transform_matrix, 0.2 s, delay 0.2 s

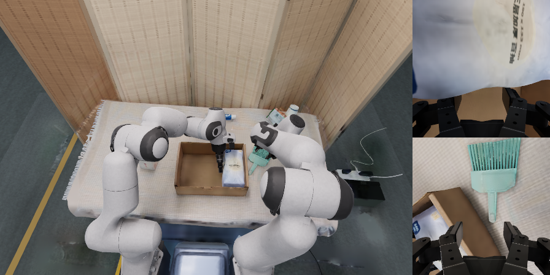R 473 -288 173, 12 22 -97, -48 -84 -25, 51. L 438 -84 65, -48 -13 -87, -87 -4 49, 51. Camera -199 -33 1255, 57 2 -82, 6 -100 1
right matrix: 0.868 -0.483 0.119 0.473 -0.497 -0.840 0.219 -0.288 -0.006 -0.249 -0.969 0.173; gripper: 0.051
left matrix: 0.096 -0.870 -0.483 0.438 -0.990 -0.035 -0.134 -0.084 0.099 0.491 -0.865 0.065; gripper: 0.051

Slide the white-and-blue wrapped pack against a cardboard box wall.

right matrix: 0.895 -0.436 0.090 0.480 -0.446 -0.875 0.189 -0.288 -0.004 -0.210 -0.978 0.055
left matrix: 0.099 -0.864 -0.493 0.438 -0.991 -0.040 -0.129 -0.085 0.092 0.501 -0.860 0.062
